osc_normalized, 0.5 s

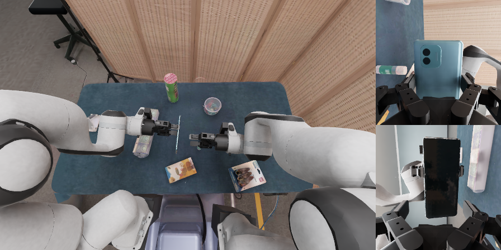R 343 19 214, -6 100 -4, -2 -4 -100, 85. L 386 93 200, 8 -99 -12, 1 -12 99, 71. Camera 149 0 854, 38 6 -92, 15 -99 -1

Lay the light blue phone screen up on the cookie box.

[0.000, 0.000, 0.006, -0.002, -0.007, 0.010, -1.00, -0.036, -0.100, 0.040, -0.096, 0.019, 0.037, 0.27]
